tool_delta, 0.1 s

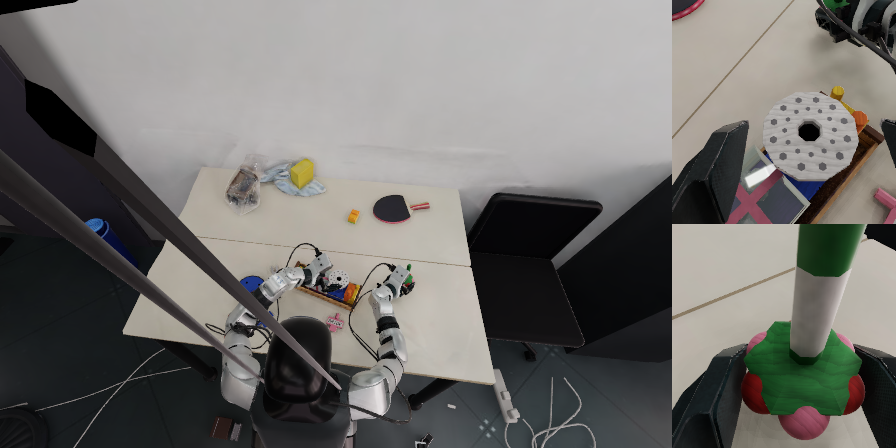R 281 966 519, 69 38 62, 69 -8 -72, 55. L 23 879 479, 80 51 32, 38 0 -93, 77. Camera 1012, 2 79 62, 100 -3 0

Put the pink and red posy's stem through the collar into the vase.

R508504497516480461498 L500500500500500500499
